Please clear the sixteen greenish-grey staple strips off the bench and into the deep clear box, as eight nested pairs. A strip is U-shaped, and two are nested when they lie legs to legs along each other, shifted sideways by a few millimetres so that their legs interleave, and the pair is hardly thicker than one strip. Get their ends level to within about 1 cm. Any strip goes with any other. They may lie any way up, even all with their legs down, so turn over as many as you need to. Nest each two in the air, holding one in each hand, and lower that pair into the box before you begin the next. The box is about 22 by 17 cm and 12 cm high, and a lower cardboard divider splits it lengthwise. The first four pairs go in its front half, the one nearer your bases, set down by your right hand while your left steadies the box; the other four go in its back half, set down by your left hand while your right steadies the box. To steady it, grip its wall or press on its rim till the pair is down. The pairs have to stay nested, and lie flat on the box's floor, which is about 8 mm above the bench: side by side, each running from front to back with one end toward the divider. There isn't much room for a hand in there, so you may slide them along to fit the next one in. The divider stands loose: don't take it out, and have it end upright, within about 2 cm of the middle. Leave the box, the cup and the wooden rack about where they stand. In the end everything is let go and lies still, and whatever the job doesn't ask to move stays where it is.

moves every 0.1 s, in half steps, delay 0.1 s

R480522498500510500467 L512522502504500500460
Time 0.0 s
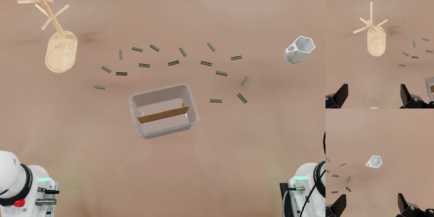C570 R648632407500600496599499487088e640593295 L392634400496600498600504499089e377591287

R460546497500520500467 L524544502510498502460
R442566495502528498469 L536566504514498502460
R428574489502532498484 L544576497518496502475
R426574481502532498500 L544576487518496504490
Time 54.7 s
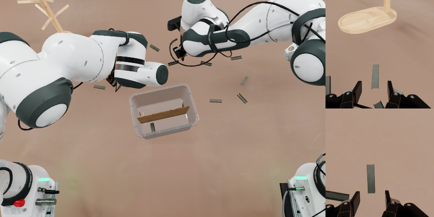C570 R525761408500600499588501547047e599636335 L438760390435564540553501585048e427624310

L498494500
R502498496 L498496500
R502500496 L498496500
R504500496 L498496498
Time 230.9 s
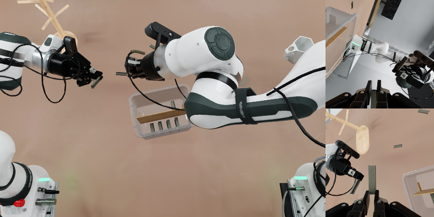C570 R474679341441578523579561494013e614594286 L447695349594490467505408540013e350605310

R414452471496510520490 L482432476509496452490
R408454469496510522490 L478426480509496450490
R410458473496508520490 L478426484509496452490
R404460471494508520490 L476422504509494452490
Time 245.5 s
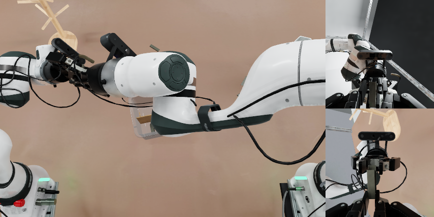C570 R438664328426562525558579478015e595604290 L442662340571435474441424526032e333616312

L498500466508492506500
L500502470508494506500
L502502474508494508500
R496498500 L504502476506494506500
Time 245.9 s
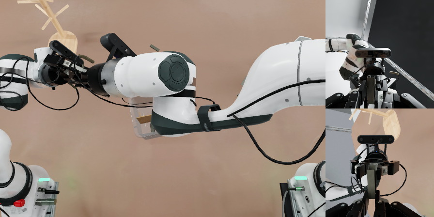C570 R438664328426562525558578478015e595604290 L441662338571434475439424525032e333615311

R496498500 L504502478506494506500
R496496502 L504502478506494506500
R498498502 L504502482506496508468
L504504490504496508468
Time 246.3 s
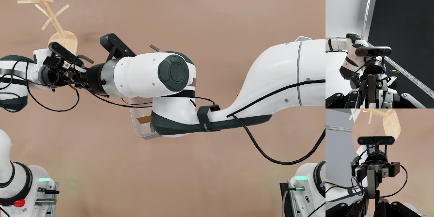C570 R438664328426562525558579478015e595604290 L441662336571435474439424524032e333614310

L504504498502498508469
L504502504502498506484
R502502504 L504502506500498504486
R502500506 L504500508498498500486
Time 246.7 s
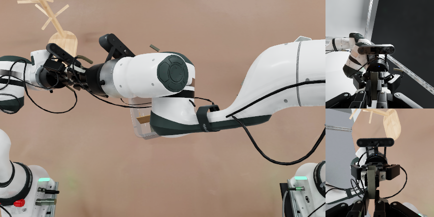C570 R437664328425562525558579478015e595604290 L441662334573438473441422522015e336611308

R502500504 L504500506498498500486
L504500504
L504500502
L504500502
L504500502
L504500502
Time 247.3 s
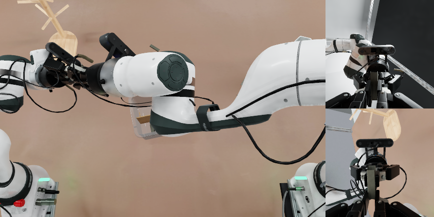C570 R437664328426562525558579478015e595604290 L441662335574438474442422521015e337610307

hold
hold
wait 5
R500500496500500500516
R500500496500500500516
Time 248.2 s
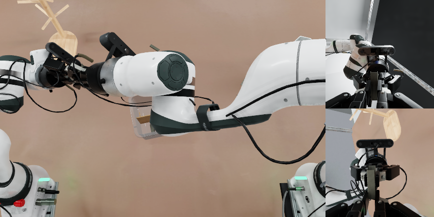C570 R437663329426562525558579478015e595604290 L441662335574438475442422521015e337610307

R500500496500500500516
R500500496500500500509
R500500494 L500502504
R500500494 L498502506
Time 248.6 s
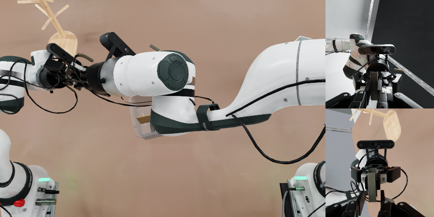C570 R438664329426562526558579478031e595604290 L442662334574438475442422522015e337610307

L498502506
L498500506
L498500506
L498500506
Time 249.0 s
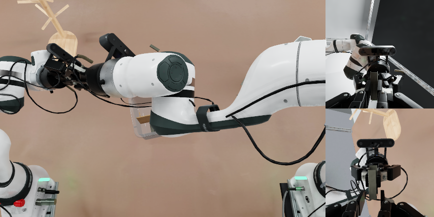C570 R437664328426562525558579478031e595604290 L442662335574438475442422522015e337610307

L498500506
R498504476502500498500 L516510520502502510490
R497508452504500498500 L532522534504504522490
R513522442510500492500 L548532535504506536490
R533532442514498486500 L556538527505510546490
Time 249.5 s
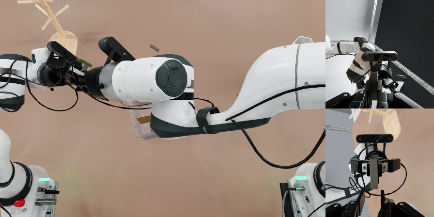C570 R437665325426562526558579478031e594604288 L443664338577442475445419520015e338609307

R559540461518498482500 L560542511507512556490
R580540479520498480500 L560548501507512562490
R596538493520500480468 L560554495507510566490
R604536497520500478468 L558560491509508568490
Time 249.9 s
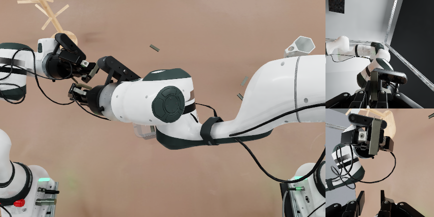C570 R440672318430565530564575486031e594603284 L452669342586458471463409520015e346604304

R606538495520500478470 L554566493509506570490
R606538491518498478485 L550570495507504570490
R604540489518498478500 L546574497507502572490
R604540489518498478500 L544576497507500572490
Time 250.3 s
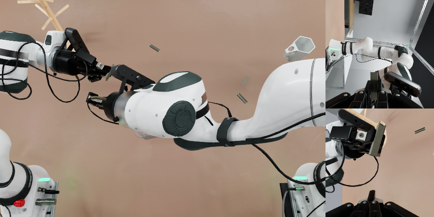C570 R451679319437568537572570494000e599600282 L461675342593484468489402518015e368594294

R604540489518496478500 L542572495507500570490
R602540489518496478500 L544568493507500570490e698524361
R602538489518496478500 L544562495507500568490e666536364
R602538489516496476500 L542556501509498566490
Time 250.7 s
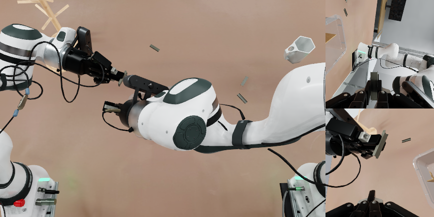C570 R462686318444571543579562501000e604597280 L469685342594514468520403516015e395593278

R602538487516496476500 L542552509509494564490
R600538487516494476500 L540550511509492562490
R600536487518492476500 L540550513509490562490
R600536487518492474500 L540550513509490562490
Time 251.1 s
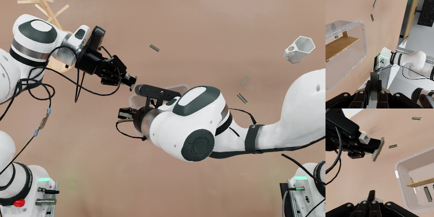C570 R473694318452574548585552505000e608595279 L476692341586541469547412513015e410598264

R600536485518492474500 L540552513509490562490e573558413
R598536485516492474500 L538554513511490562490e569562421
R598534483516490472500 L534554512511490564490
R598534485516488472500 L528556512511490566490
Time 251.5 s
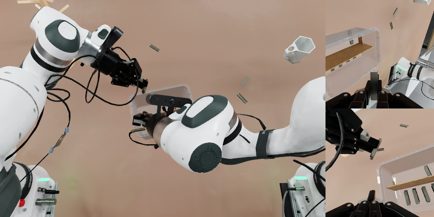C570 R485701317460575553590542509000e611594278 L485699342574563474567427513015e418604253

R598532487516488472500 L526554514513488566490
R598532487516488472500 L524554516515488566490
R596534487516488472500 L522556518517486566490
R596534487516488470500 L520556522517486566490
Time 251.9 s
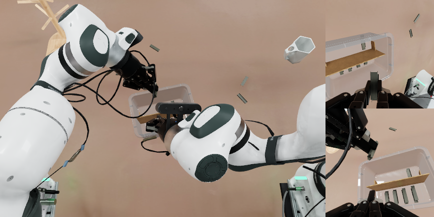C570 R496709317469576557595530513000e613593277 L493706341555581480583446513015e426612246

R594534489514488470500 L516558528519486566490
R592534489514488470500 L514560534519484566490
R586534495512488472500 L507560538521484564490
R576532499510488474500 L501556540521484558490
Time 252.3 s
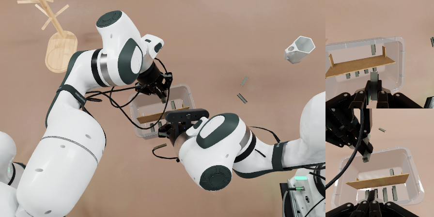C570 R507716316478576561597516516000e614593276 L499714340533594487594469515015e433622241

R564526501510488478500 L493546540519486550490e554580501
R546522505508488482500 L485540538515490540490e544566505
R532520506506490486500 L482532534512492532490
R524518506504490488500 L480524532510492526490
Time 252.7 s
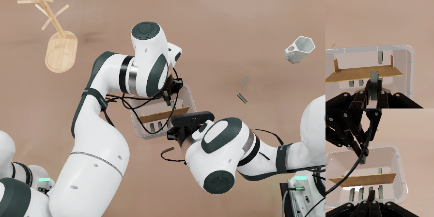C570 R514721317483576563598507518000e614593276 L502722341515599494597487518015e440631240

R518520508504492490500 L478518530508492524490
R516522510502492490500 L478514528508492522490
R514524510502492490500 L478512526508494520490
R514526510502494490500 L478512524508494520490
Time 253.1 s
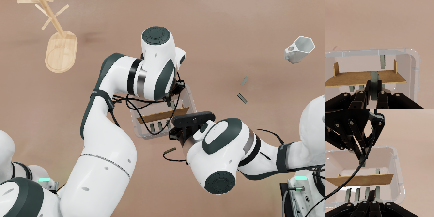C570 R515722318484575564598505519000e614593276 L503726342509599496598492519015e442635241

R512524510502494490500 L478512524508494520490
R510520506500494492500 L478508524508494518490
R506514506500494492500 L478502524506496516490
R504510504500494494500 L476496526506496514490
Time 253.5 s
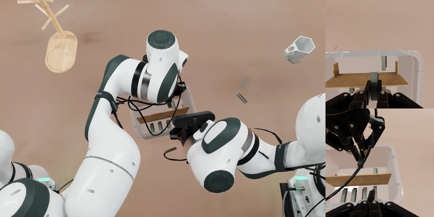C570 R517725319485575564598503519000e612594277 L503729342506600498598495520015e443637241

R502508502500494494500 L476492524506496514490
R502508502500494494500 L476492524506496512490
R502508502500494494500 L476492522506496512490
R502508502500494496500 L482492520504496510490
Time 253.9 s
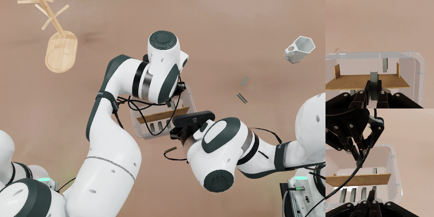C570 R517725319485575564598502520000e612594277 L502729343504600499598497520015e444638241

R500506500500494496500 L486492514502496508490
R500504496 L492494508
R498502494 L498498502
R498500496
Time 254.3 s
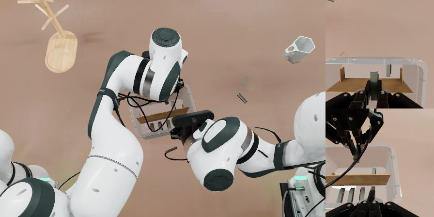C570 R517726320486575565598500522000e611594277 L500728346500600500597500522015e445639242

hold
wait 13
R502508500 L500516498
R502514500 L502532498
R502520500 L502562500
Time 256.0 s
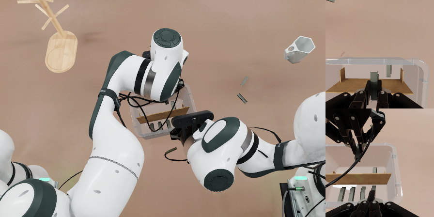C570 R517726319485575564597500523000e611594277 L500729345499600500597501522015e445640242

R502524500 L504588504
R502522500 L508574512
R500522500 L508584518504500494490
R500520500 L508582522504500494490
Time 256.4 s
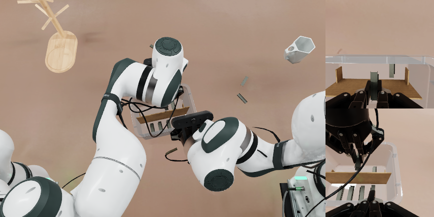C570 R517727319485575564597499524000e610594277 L500738343498600498597503522015e446642242

R498518500500504504500 L508572524506500496490
R498518500500504504500 L506578522506502496490
R496518500500504504500 L506580522506502496490
R496518500500504504500 L506570522506504496490
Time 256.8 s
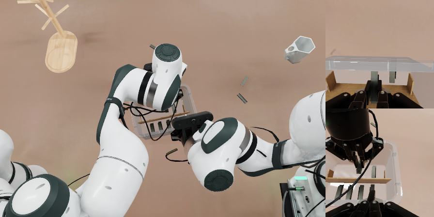C570 R518729319485575564597498524000e609595278 L500746343498600497597502524015e447644243

R496516500500504504500 L506548524506504496490
R496514500500504504500 L508540524506504496490
R494510500500504504500 L510534522504504496490
R494508500500504506500 L512536522504504494490
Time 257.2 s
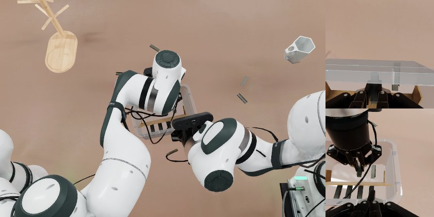C570 R518730319485575564597498524000e609595278 L499752343498600498597503524015e448648243

R494508500500504506500 L512532522504504494490
R494508500498506504500 L512532522504504494490
R496508500 L512534522504506494490
R496506500 L512530522504506494490
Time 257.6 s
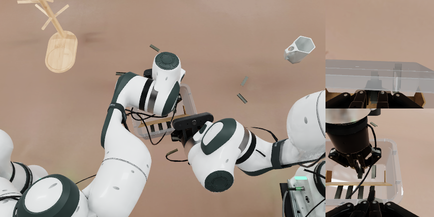C570 R517730319485575564597500523000e608595278 L499754343498600498597503524015e449649243

R498506498 L512528520504506496490
R502506498 L512526520504504496490
R504506498 L512524520506504496490
R504506498 L512524520506504494490
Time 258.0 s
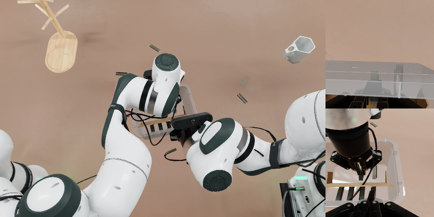C570 R517730320485575564597500522000e608595278 L499756342498600498597503524015e449649243

R504506498 L512522520504504494490
R504506496 L512520518504504494490
R504506496 L512518520504504496490
R504506498 L512518520504504496490
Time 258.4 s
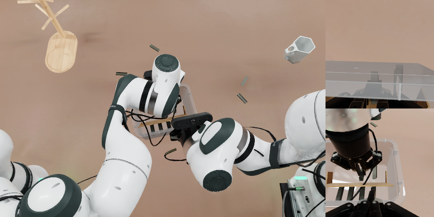C570 R517730320485575564597501522000e608595278 L499756342498600498597503524015e449650243

R504506498 L512518520504504496490
R504506496 L510518518504504496490
R504506496 L506518514
R504506496 L502516508
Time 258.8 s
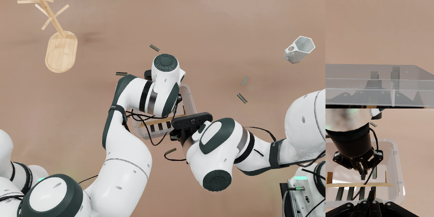C570 R517730320485575564598501522000e608595278 L500757344500600499597500523015e449650243

R504506496 L500512504
R504506496 L500512504
R504506496 L500512504
R504506496 L500512504500500500514
R504506496 L500512504
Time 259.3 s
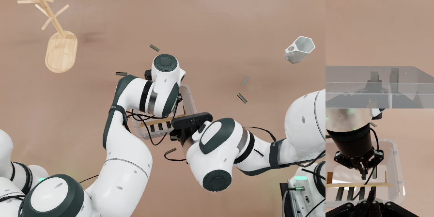C570 R517730320485575564598501522000e608595278 L500757344500600500597500522015e449651243

R504506496 L500512504
R504506496 L500510502502500502496
R504506498 L502502502502502500489
R504506496 L504498500500500500490
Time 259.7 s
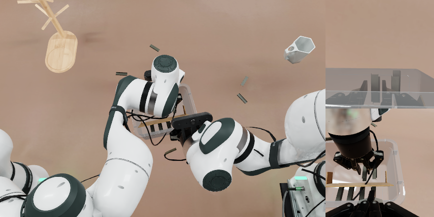C570 R517730320485575564598501522000e608595278 L500759345500600500597500522024e450652244

R504506496
R504506496
R504506498
R504506496
R504506496
R504506496
R504506496
R504506496500500500540 L500468498500500500505
R504506496500500500540 L500438498500500500505
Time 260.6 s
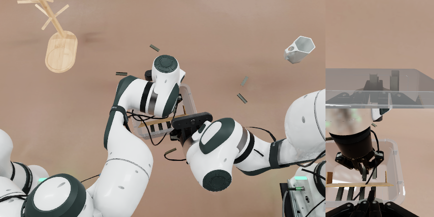C570 R517730320485575564598501522000e608595278 L500759345500600500598500522019e450652244

R504506496500500500540 L498410498500500500505
R506506498500500498540 L494390492
R506506498500500498530 L488382484
R506504500500500498518 L484382478496500504500
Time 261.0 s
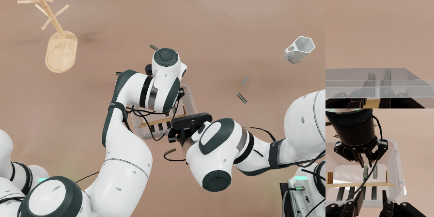C570 R516731319485575564598501522043e607595278 L502749348502600502598498522024e449650243

R506502500500500500506 L482384476494498504532
R506500500 L480384476492496504532
R506500500 L478386478492496504532
R514460496494504502500 L474380498492488504520
